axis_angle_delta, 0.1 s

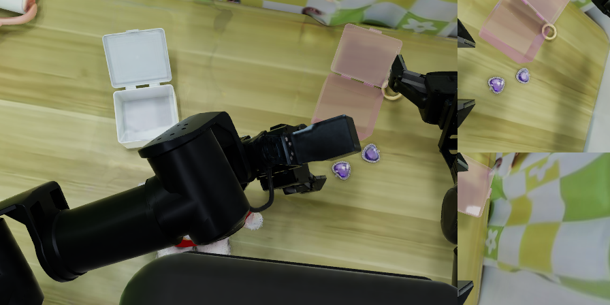R 454 -237 152, 79 10 -60, 13 -99 0, 107. L 289 -80 99, 19 -53 -83, -95 -32 -1, 58. Camera 157 29 920, 15 2 -99, 12 -99 0

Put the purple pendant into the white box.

left position: -0.2 -1.1 -0.4; rotation: 0.29 0.02 -0.96 1.6
